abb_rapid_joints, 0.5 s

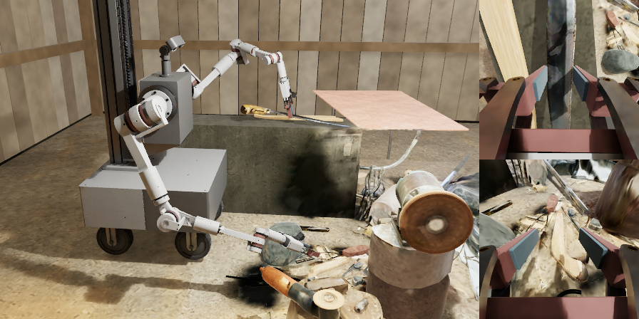R joints 117 -78 -99 -50 70 37 -70, 669 -239 120, 70 48 -53, 57 -82 1, 63. L joints -44 46 34 -105 -106 74 -43, 561 396 563, 24 3 -97, -16 -98 -7, 38. Camera 525 -1838 1114, -10 93 -34, 99 11 0
T_ROB_R: MoveAbsJ [116.7,-78.0,-99.0,-49.9,69.9,37.1,-69.9], vmax, fine, tool0;
T_ROB_R: g_MoveTo 63.0;
T_ROB_L: MoveAbsJ [-43.6,46.0,34.5,-105.4,-106.3,74.2,-42.6], vmax, fine, tool0;
T_ROB_L: g_MoveTo 38.1;

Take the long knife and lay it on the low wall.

T_ROB_R: MoveAbsJ [122.3,-83.5,-96.5,-29.5,84.2,32.5,-93.5], vmax, fine, tool0;
T_ROB_R: g_MoveTo 64.0;
T_ROB_L: MoveAbsJ [-41.8,45.2,35.6,-107.3,-103.1,71.9,-44.2], vmax, fine, tool0;
T_ROB_L: g_MoveTo 0.0;
